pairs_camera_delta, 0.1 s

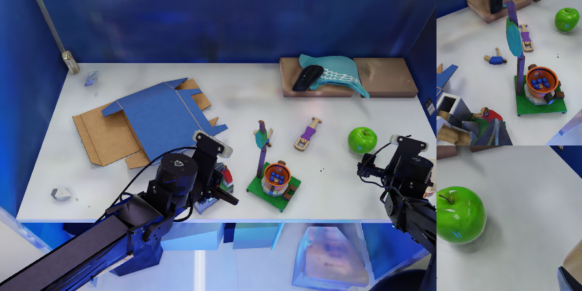R 444 44 892, 30 -37 88, 94 27 -20, 87. L 4 46 736, 53 -32 79, 81 48 -34, 0. Camera 854, 0 -57 -82

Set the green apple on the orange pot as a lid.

R: position x=-18 y=-17 z=+24 rotation rx=-3.6 ry=-3.3 rz=-0.8 grip=+1 | L: position x=+0 y=+0 z=+0 rotation rx=+0.0 ry=+0.1 rz=+0.0
